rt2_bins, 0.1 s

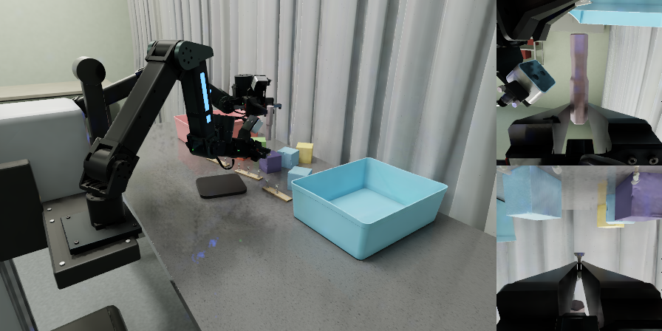R 504 -90 122, 96 -1 -28, 1 100 0, 4. L 512 -86 245, -16 -99 1, 98 -16 -6, 22. Camera -80 -836 470, 52 76 -39, 82 -57 -1

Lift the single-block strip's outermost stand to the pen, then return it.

0 128 128 131 128 128 128 255 128 128 128 128 128 128 255
